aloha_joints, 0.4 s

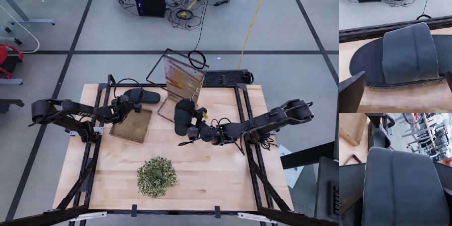R joints 12 86 44 11 55 -39, 64 -71 196, 70 65 -29, 47 -13 87, 66. L joints 25 81 20 13 -44 -38, 219 249 70, 82 -18 -54, -20 -98 1, 80. Camera -251 4 931, 41 1 -91, 1 -100 -1
[0.429, 1.415, 0.351, 0.218, -0.762, -0.658, 1.00, 0.213, 1.508, 0.771, 0.189, 0.963, -0.686, 0.83]

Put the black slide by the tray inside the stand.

[0.429, 1.415, 0.351, 0.218, -0.762, -0.658, 1.00, 0.134, 1.619, 0.767, 0.322, 1.179, -0.789, 0.35]
